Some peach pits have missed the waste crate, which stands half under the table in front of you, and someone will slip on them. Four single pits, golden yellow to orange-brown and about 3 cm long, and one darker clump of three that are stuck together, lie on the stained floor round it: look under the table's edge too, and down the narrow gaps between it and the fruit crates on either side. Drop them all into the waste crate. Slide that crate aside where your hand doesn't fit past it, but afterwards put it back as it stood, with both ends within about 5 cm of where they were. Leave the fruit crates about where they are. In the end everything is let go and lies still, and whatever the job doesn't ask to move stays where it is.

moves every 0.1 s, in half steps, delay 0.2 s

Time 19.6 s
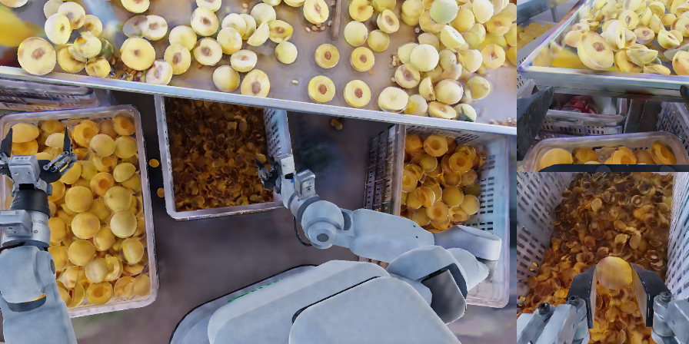C577 R544798310460569560590518539029e662738242 L424731309492528596600502508102e450739154

R496502501
R497498504
R498498502
R498498502
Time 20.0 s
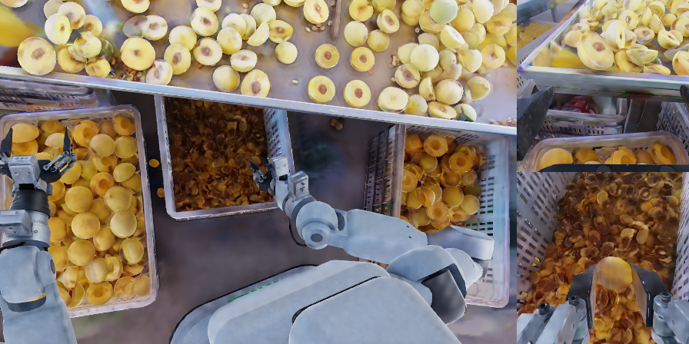C577 R542800310460570560590518540029e660740242 L424731309492528596600502508102e450739154

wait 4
R500498500500500500524
R500498500500500500524
R500498500500500502521
R500500500500500500507
hold
hold
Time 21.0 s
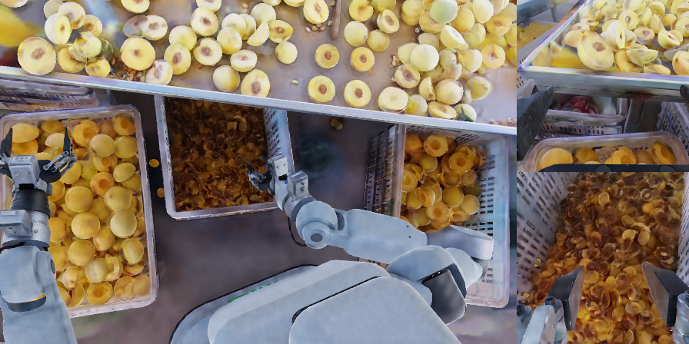C577 R542799310460569560590518540051e660740242 L424731309492528596600502508102e450739154

hold
hold
R515484507502502500500
R530468513504504501500
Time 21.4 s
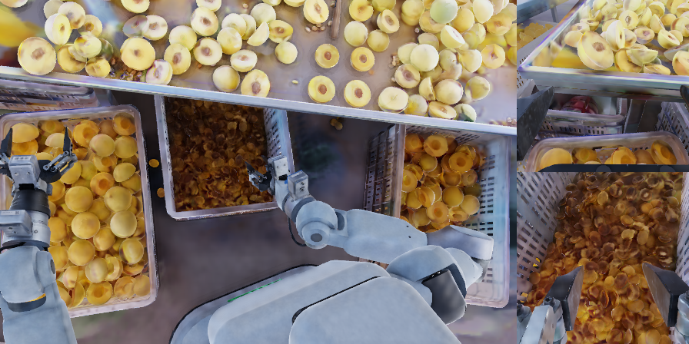C577 R542800310460569560590518540052e660739242 L424731309492528596600502508102e450739154

R555448522508510499500
R571436525510514500500
R591446526511516498500
R605458529511518496500e554424483
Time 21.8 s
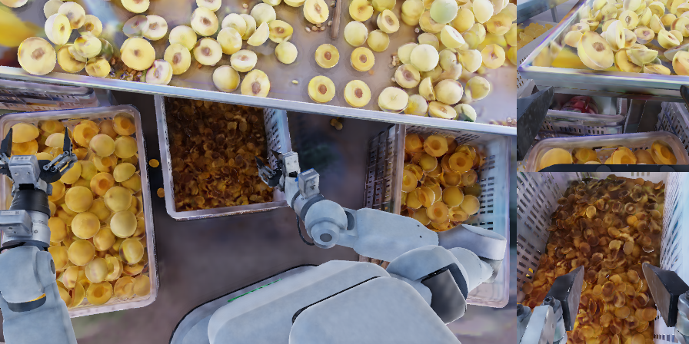C577 R550792313463567565592516536052e665733242 L424731309492528596600502508102e450739154

R615492529509520495500e549426476
R617514527507522495500
R612554522503520492500
R600576520503518494500
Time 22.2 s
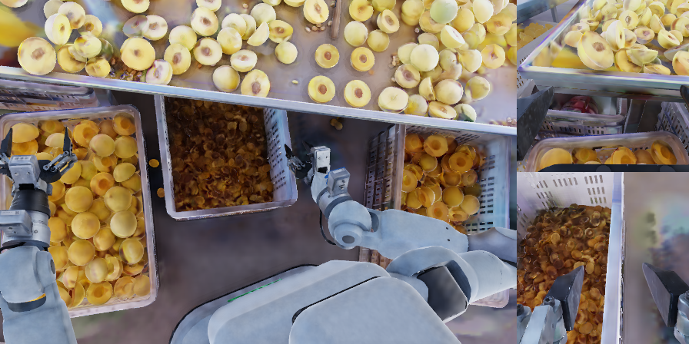C577 R574786320475562575597512522052e675720240 L424731309492528596600502508102e450739154

R588596520499518494500
R577606522497516493500e483538460
R564610528497516493500e473554459
R565612532497516493500
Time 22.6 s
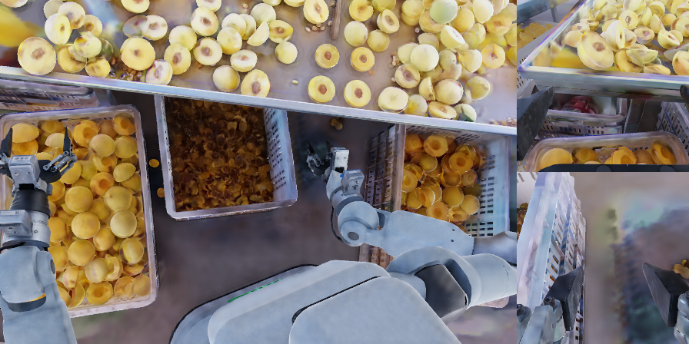C577 R588800324484561577599510512052e677717237 L424731309492528596600502508102e450739154

R557606543495514495500
R556604551493514495500
R552598564491514496500
R551594570489512496500e451560512
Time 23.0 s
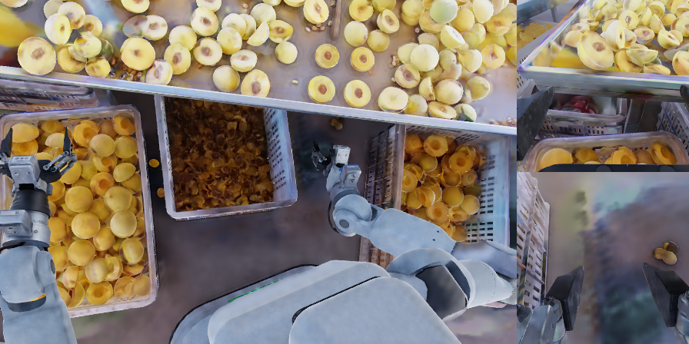C577 R600821331494564577600507502052e670728233 L424731309492528596600502508102e450739154

R550584582487512496500e449558523
R554578587487516496500
R548558586488514498500
R538548572488510498500
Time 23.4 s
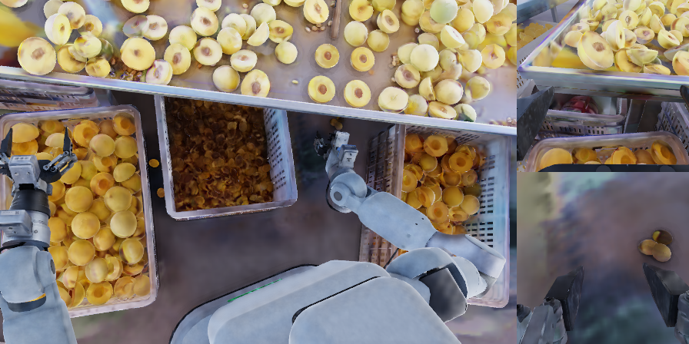C577 R608840345501571570600505493052e661739236 L424731309492528596600502508102e450739154

R529530554492506499500
R520520536494506499500
R511512516
R505504507
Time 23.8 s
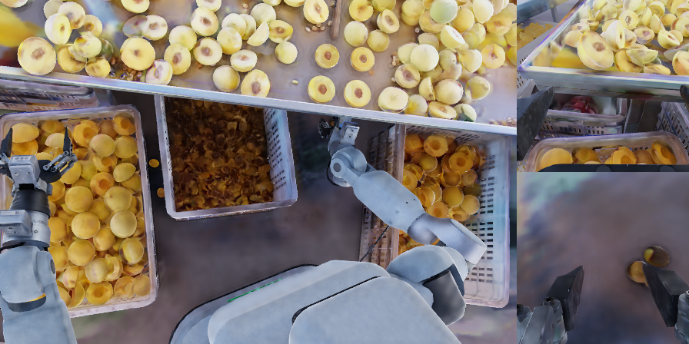C577 R615849358506576564599503487052e654745244 L424731309492528596600502508102e450739154

hold
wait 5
R501526514
R505550531
R508542526
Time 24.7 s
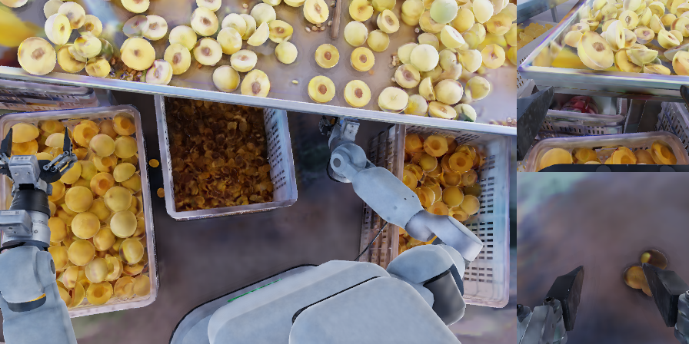C577 R616851359507577564599503486052e653746246 L424731309492528596600502508102e450739154

R512532522
R508534524
R505530519
R506520513
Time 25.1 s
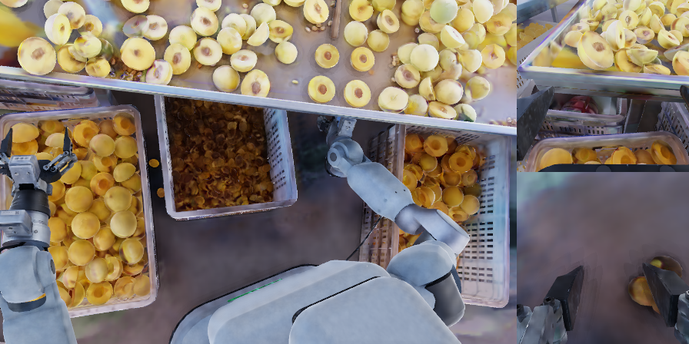C577 R616858364507577564599503486052e647749250 L424731309492528596600502508102e450739154

R503508496
R499502484
R496502467
R497500461
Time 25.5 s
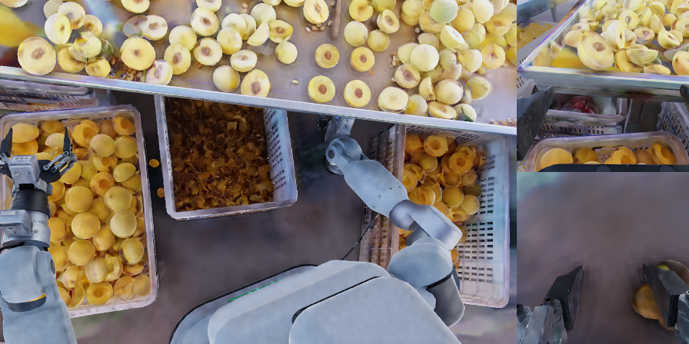C577 R617862366507577564599503486052e644750252 L424731309492528596600502508102e450739154

R496500455
R494502452
R494502452
R494500454
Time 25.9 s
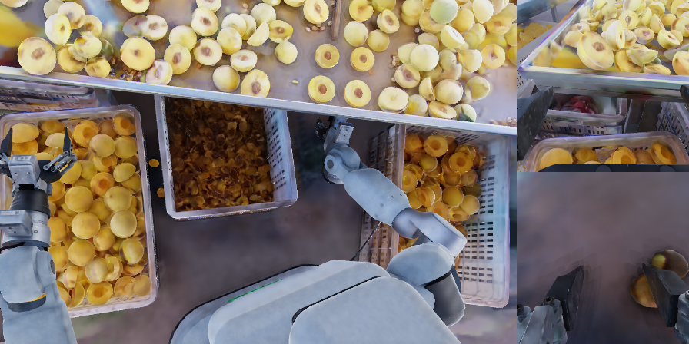C577 R615862357507577564599503486052e647750246 L424731309492528596600502508102e450739154

R497498461e508500465
R498498467e506502468
R508476455489508502500
R517450440479516504500
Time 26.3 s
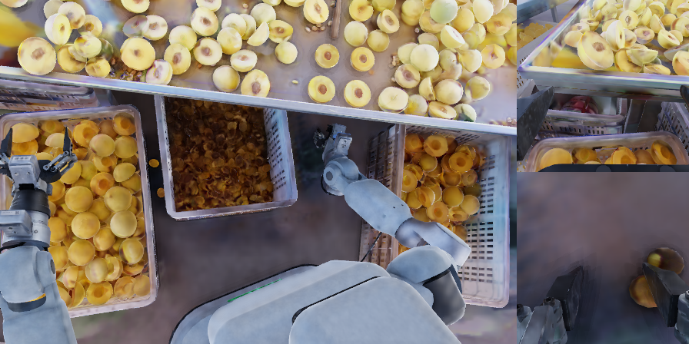C577 R614862350507577564599502486052e649749241 L424731309492528596600502508102e450739154

R517448464487514506500
R511468486495508503500
R515488486494504501500
R514492488496504501500
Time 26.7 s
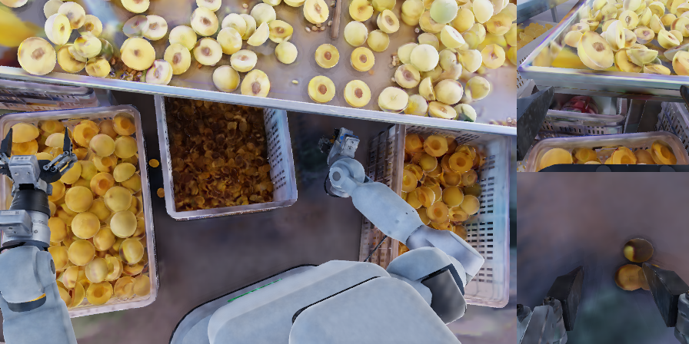C577 R618855341511583554597503476052e654746236 L424731309492528596600502508102e450739154

R516490493498504502500
R512492490496504501500
R514492492
R511492494498502500500
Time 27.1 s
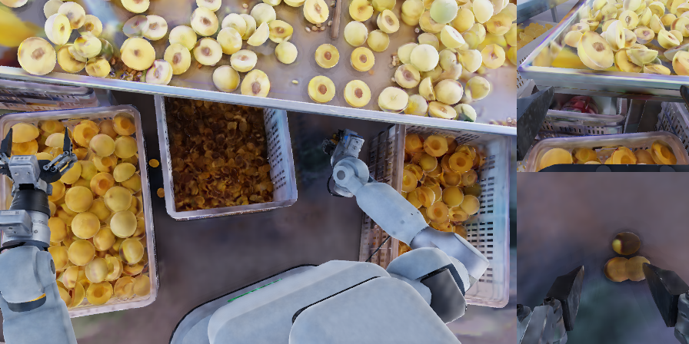C577 R620854339511585551596503474052e656744235 L424731309492528596600502508102e450739154

R509496494
R504496499
hold
hold
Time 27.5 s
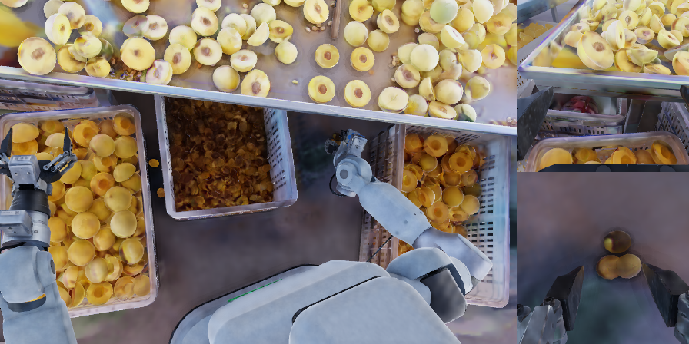C577 R621853338512586550596503473052e656744235 L424731309492528596600502508102e450739154

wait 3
R502506502500516500500
R504512503500530500500
R497516506502538500500
R503516509502540498500
R501518506502538500500
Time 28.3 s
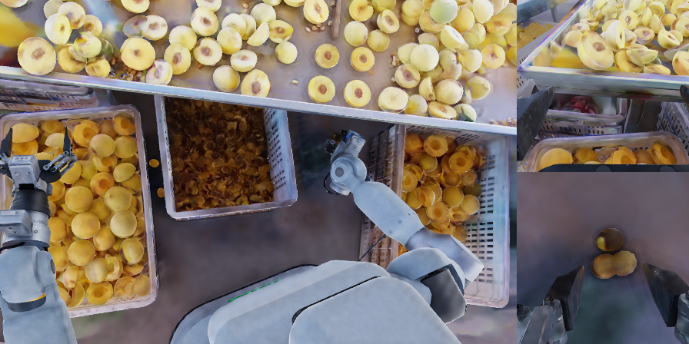C577 R623854338519586548591502459052e652748234 L424731309492528596600502508102e450739154

R503516509502538500500
R505516507502540498500
R501514508502540498500
R499516506502534498500
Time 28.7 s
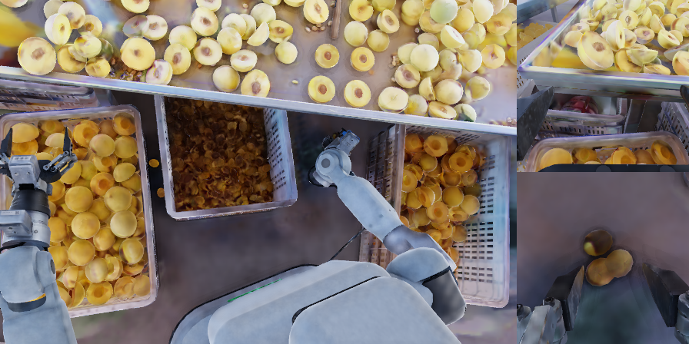C577 R624858338534585540574502433052e638756236 L424731309492528596600502508102e450739154

R501516506502528500500e445520515
R502516502500514500500
R500514502
R503508492
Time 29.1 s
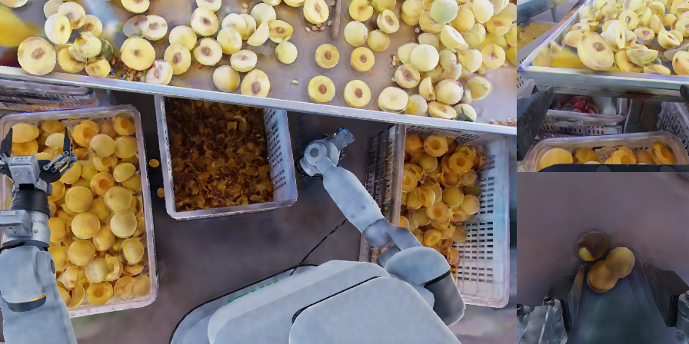C577 R625861338542584534561502421052e629760239 L424731309492528596600502508102e450739154

R503504484
R502502486
R504500489
R504498489
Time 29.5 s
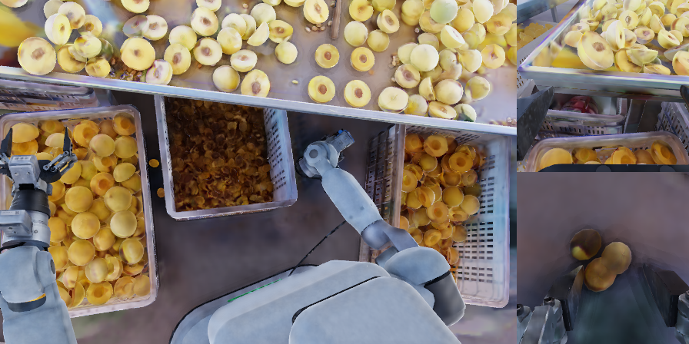C577 R625863336542584533560502420052e628761238 L424731309492528596600502508102e450739154

R505500485
R504500489
R504498491
R504498489
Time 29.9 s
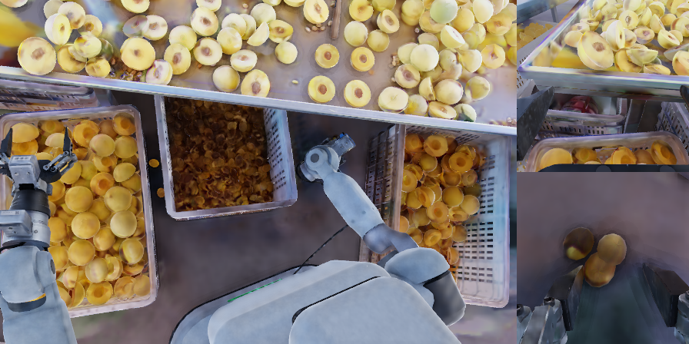C577 R626863334542584533560502420052e629760235 L424731309492528596600502508102e450739154

R504500489
R503500494
hold
hold
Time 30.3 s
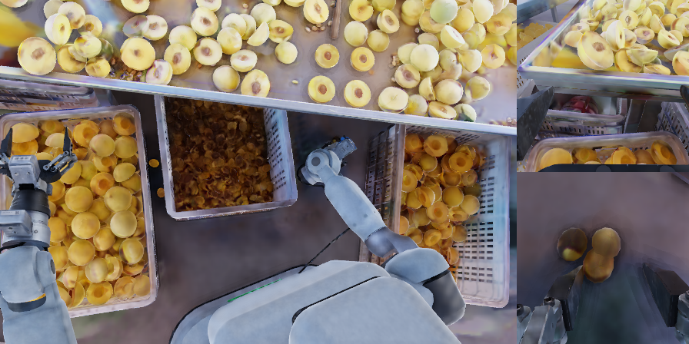C577 R627863331542584533560502420052e630760234 L424731309492528596600502508102e450739154

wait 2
R499500506502502500492
R496500511502504500492
R493500515500504500494
R493500517500506500500
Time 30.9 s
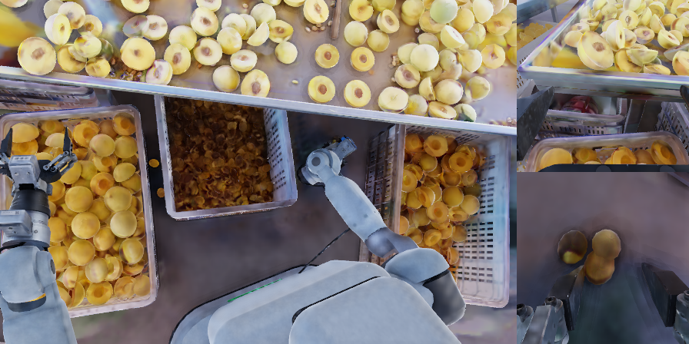C577 R627862332542584534559502420048e630760234 L424731309492528596600502508102e450739154

R496500511
R497504504500502500492
R500506500498500500492
R498504500500500500460
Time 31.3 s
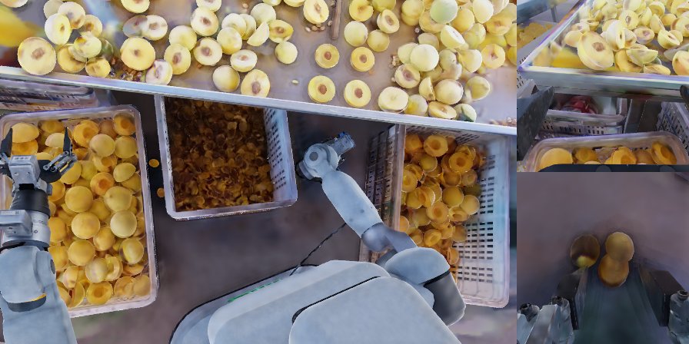C577 R626862334543584533557503418043e628761236 L424731309492528596600502508102e450739154

R496502501500500500462
R496502499500500500474
R496502497498500502476
R496502497498500502476
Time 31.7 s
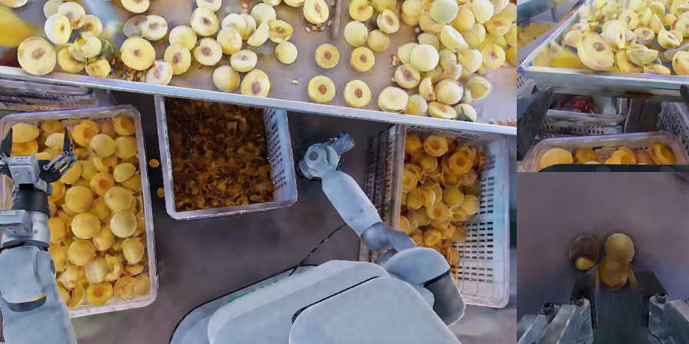C577 R626863335544584533557503418025e628761237 L424731309492528596600502508102e450739154

R496502497500500500476
hold
hold
hold
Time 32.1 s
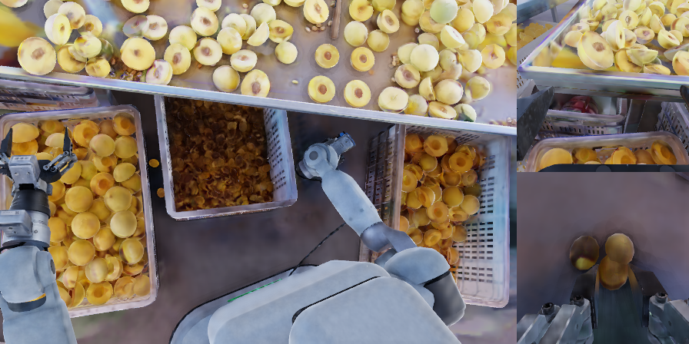C577 R626863335543584533557503418025e628761237 L424731309492528596600502508102e450739154

hold
R491482494502494502490 L509512504496502499460
R482464489505486505490 L517524507494504501460
R475434483509478504490 L530542513488508500460e460460495
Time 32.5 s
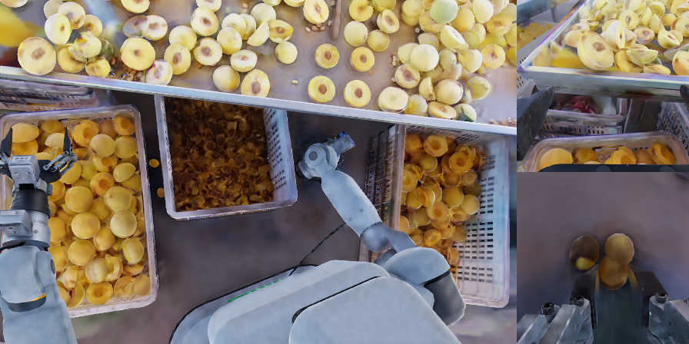C577 R625862334542584533558503419025e630760234 L424731309492529595600501508093e448738154

R465416480513474504490 L538554517484508499460e445446498
R453402477515470505490 L546568514480510500460
R450396475515470505490 L554570514478512498460
R445394476515470505490 L554566507478512498471e456460521
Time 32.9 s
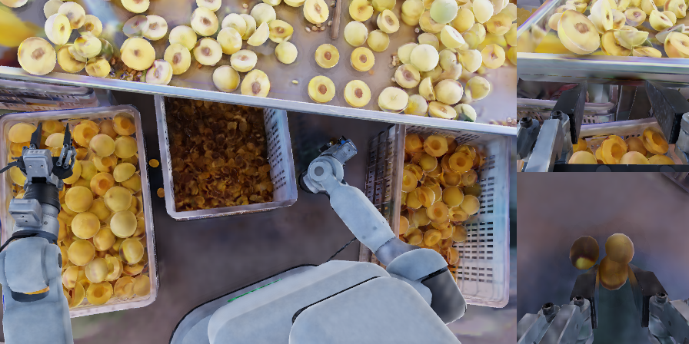C577 R618847330533583546571511430025e639755225 L431741312498539592600502502035e441731155

R443392478513470504490e548460450 L554564504478512498484e450450520
R443394480514470502490e542462457 L554568493476512500495
R444392484514470502490 L555568487476510498500
R442394486512470502490 L554562481478510496500e470468519
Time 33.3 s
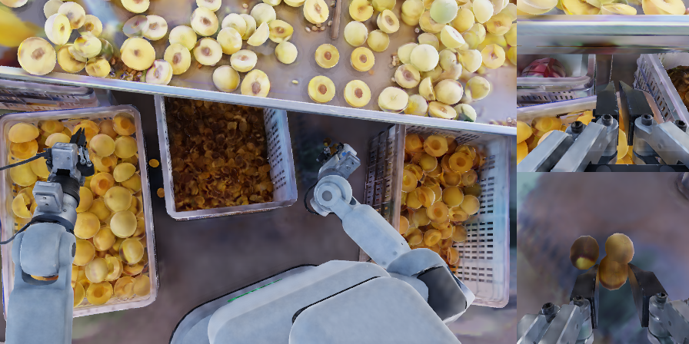C577 R608830325521579557582517446025e649748217 L441753313505552586600500494005e434725159

R437394489512470502490 L557558478478512496500e462452520
R432398492512470502490 L552558469476512498500
R430400496512470500490e522478502 L555558465474512497500
R423404497510468500490e515488509 L553554463474512497500e456432533
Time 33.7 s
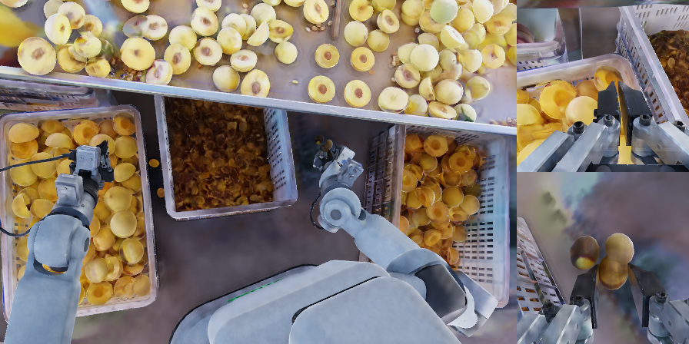C577 R596810323507575566591522466025e657741214 L452766308512565575599496488004e429719163

R419408496508468499490 L550554460474514497500
R409422498510464500490 L548552456474514499500
R397432498510462500490 L547550453472512499500
R391460487506462499490 L543542451472514499500
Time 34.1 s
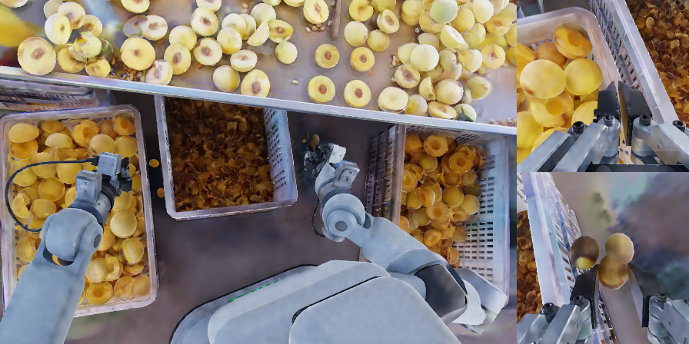C577 R581793321492571570597522489025e661739217 L463777301520577561597490480004e421708170

R385478482504460499490 L539538452471516501500
R393514473503460496490 L529532452469514501500
R403540473503462494490e482518535 L527528450467514502500e480404590
R430556471501470494490 L520522455471512503500e489408585
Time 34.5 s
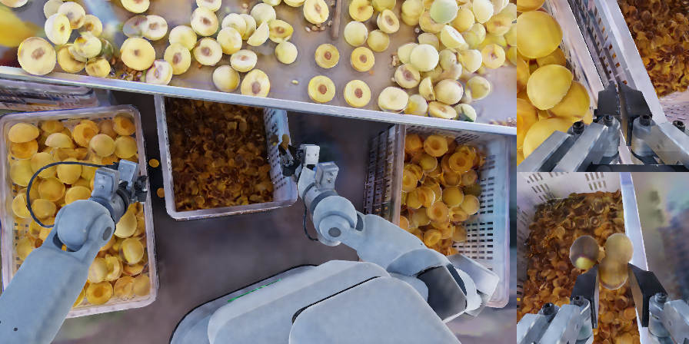C577 R558787317473569567596521517025e659741225 L473785291527587542595483474004e415694181

R447554476501478496490 L511516459475512506500e496414579
R468540484500486498490 L501510474485508505500
R481528491500490498490 L501506484489504502500
R492512499 L502504490494502499500e501480518
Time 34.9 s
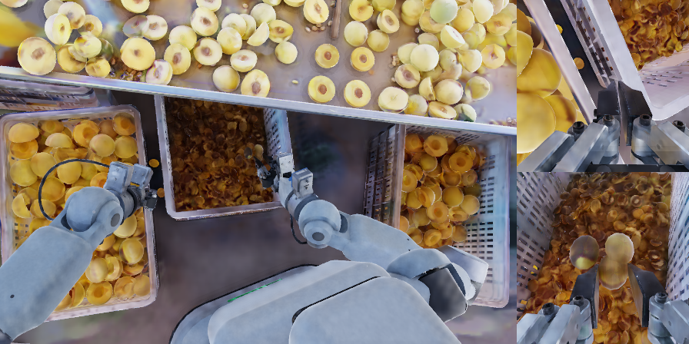C577 R544797311462570561591518536025e657744230 L478788283529593524593479470004e413679196

R499502504e503496515
R501496506e504496513 L496500501
R503496507
R501496504
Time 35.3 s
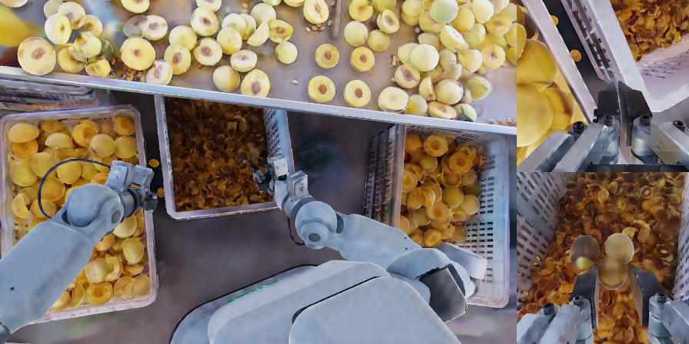C577 R542800309460570559590518539025e657744232 L478789281529593520592477469004e413676199

R501496504
R501496504
R501498504
hold
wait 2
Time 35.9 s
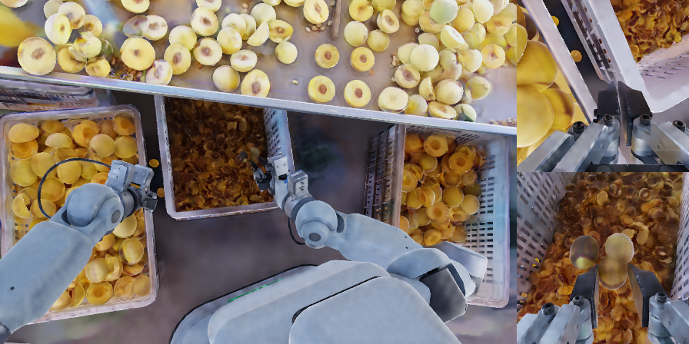C577 R542800310460570560590518539025e657744232 L478789281529593520592478469004e413676200

hold
R500500500500500500528 L503526505499500504500
R500500500500500500528 L506552509500500510500
R510478492497492504524 L511566506498500510500
R517456485497484508508 L511568504497502508500e515500574
R535442488498480510500 L508544499e512486557
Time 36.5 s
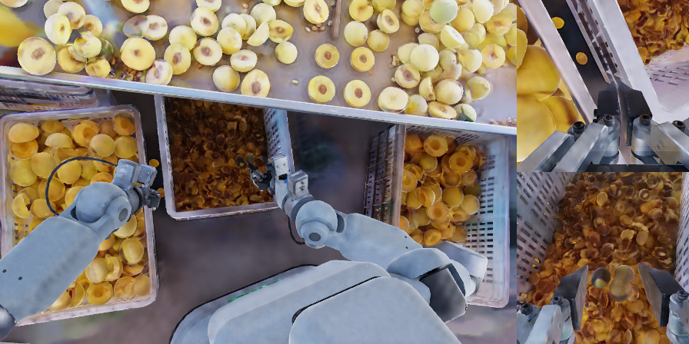C577 R542799310459570559590518540047e659741233 L478795284525595521593482469004e414676205

R543440487496478511500 L501520494498498502500
R552442491494478509500 L503506496498496498500
R560460494495480505500 L509508495499498494500e505486515
R570478494494482501500 L513510496499496492500e507484519
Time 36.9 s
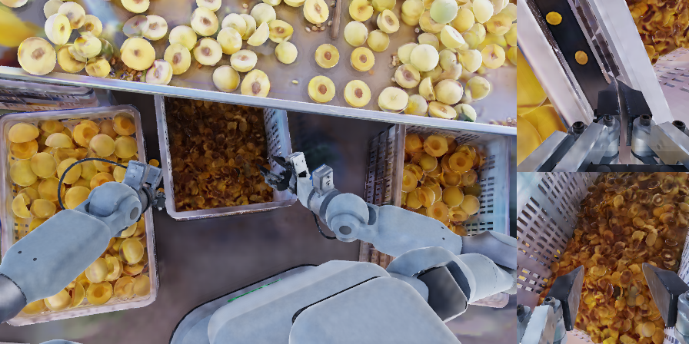C577 R549788307446568549581527552052e673720240 L480802284523595520594483469004e416676214

R577490489492482501500 L511512494499496494500
R552498493494488499500 L512508492
R556510484491484494500e416312650 L518510491497498493500
R573518478489484492500e430364575 L526514488498498489500e505498517
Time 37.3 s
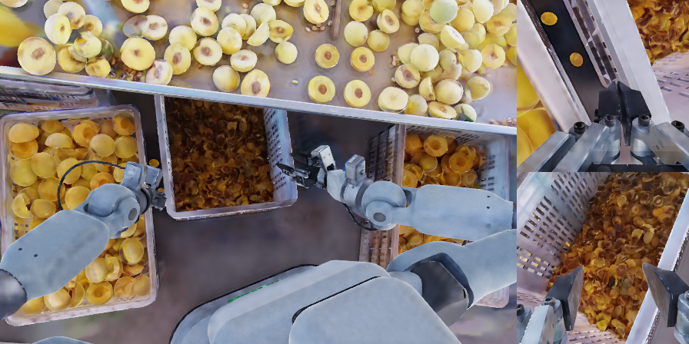C577 R560782307438567541574533559052e680681260 L481804284526594521594480471003e417674217

R587514491491488492500 L533514486498498487500e505500517
R562510497493494495500 L529508487497500491500
R560510496493496495500 L526508488497498491500
R567508490491492494500 L532508490498496487500
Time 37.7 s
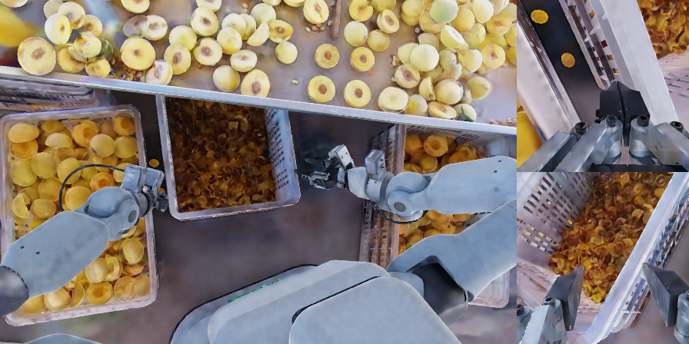C577 R572783303436571530568535564052e666652279 L484806283530593521593476473001e417675218

R582512494489490492500 L537508488499496486500
R557510498493494495500 L530504491498498489505
R559510498491496492500 L528500493498498489505
R567506490487492492500 L532498493500496488505
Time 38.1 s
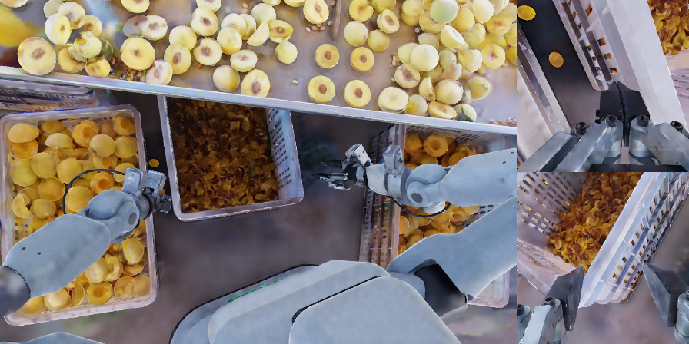C577 R584785301436574521565537566052e660642281 L487808282535591521593471476001e417677218

R580508496488490490500 L536496492500496486505
R557506498493494493500 L530494491500498490505
R557504498491496492500 L532494491500498490505
R567500492486494489500 L534494494502498490505
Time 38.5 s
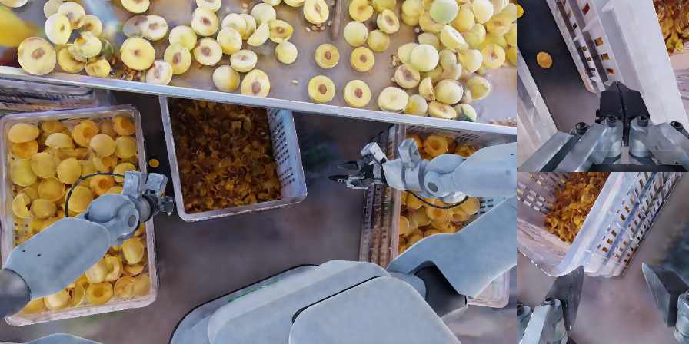C577 R596786299439578512563539567052e656637281 L490809281539589522591465479001e417678218

R582502496484492487500 L538494491502498488505
R555502498490494490500 L534494492500500490505
R528504503497498495500 L538492493501500494505
R507502497 L544492494502500498505
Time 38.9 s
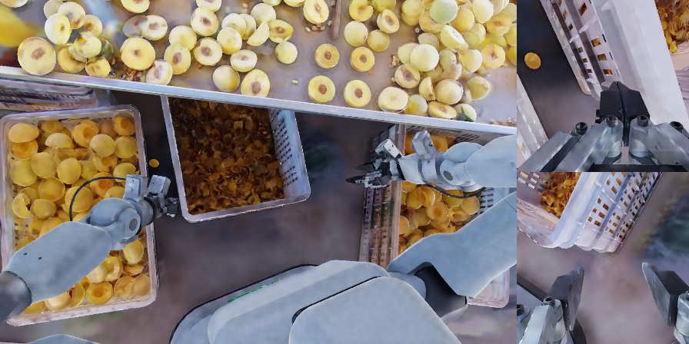C577 R608785298443582501562542566052e653633282 L493809280542587524590462480001e417680217

R503502496 L554492491503500496505
R501502496 L559490490501500494505
R501502496 L554492491501498496505
R501502496 L552490493502498498505
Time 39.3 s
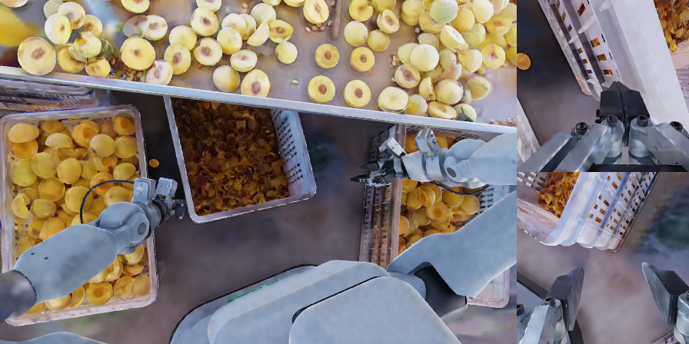C577 R610786298444583500562541567052e652633282 L499810279542587525591462481001e417681219

L554490495503500496505
L554490493503500496505
L552492495503500496505e505524509
L554490495503500496505e505526509
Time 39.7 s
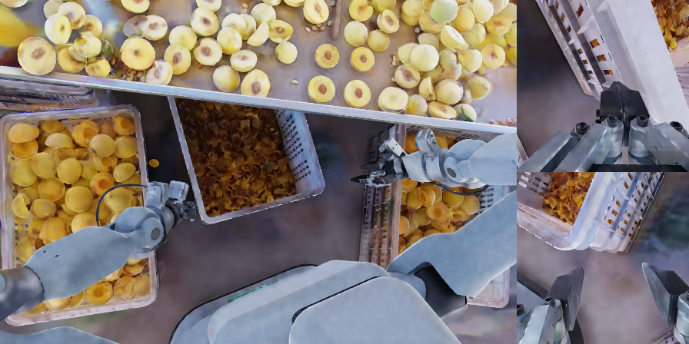C577 R610786298444583500562542566052e652633283 L505810278540587527591463483001e418683221

L554490495503498496505
L553490497503498496505
L551490497503500496505
L551490497503500496505
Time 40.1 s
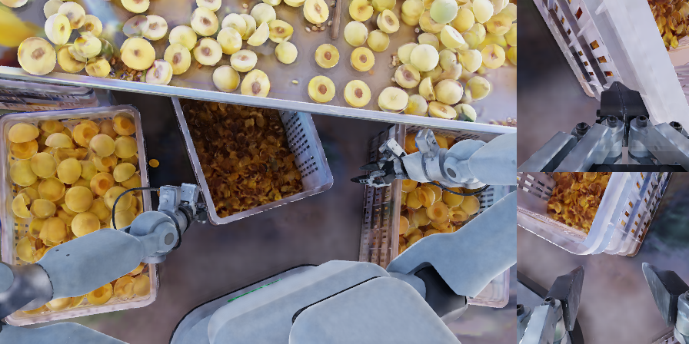C577 R610786298444583500562542566052e652633283 L512810278539587529592464484000e420687224

L551490497502498498506
L551490499502498498506
L553490499503500496506
L549490501503500496505e514528515
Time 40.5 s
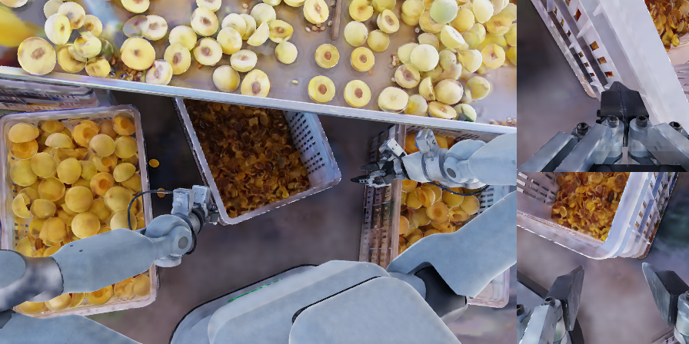C577 R610786298444583500562542566052e652633283 L518810277537587531593466486000e422691228

L549490501503500496505e514530515
L551490501503498496506
L550490503502498498506
L550490503502500498506
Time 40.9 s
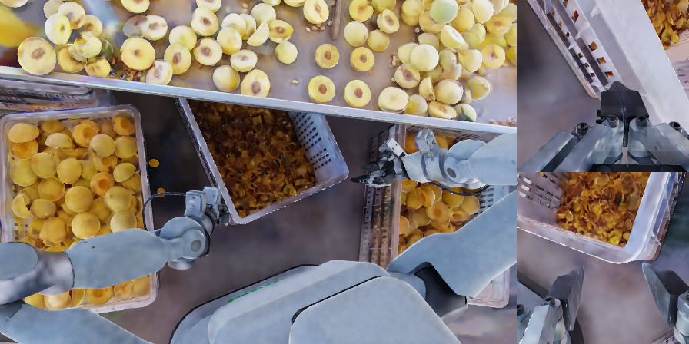C577 R610786298444583500562542566052e652633283 L525810277536587533593466487000e425695232

L550490505503500496506
L548490504503498496505
L546490506504498499505
L548490506504498499505e523532516
